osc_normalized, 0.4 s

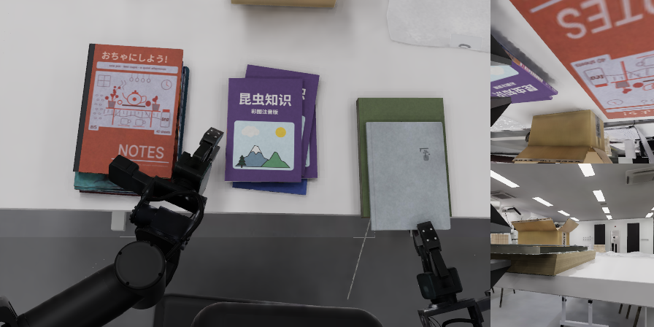R 288 -291 30, 95 32 1, 1 0 -100, 28. L 412 116 83, 82 -29 -50, 47 -16 87, 33. Camera 138 31 1152, 22 2 -98, 9 -100 0

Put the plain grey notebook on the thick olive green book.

[-0.205, 0.039, 0.065, -0.031, 0.155, -0.197, 0.37, 0.000, 0.000, 0.000, 0.000, 0.000, 0.000, 0.37]
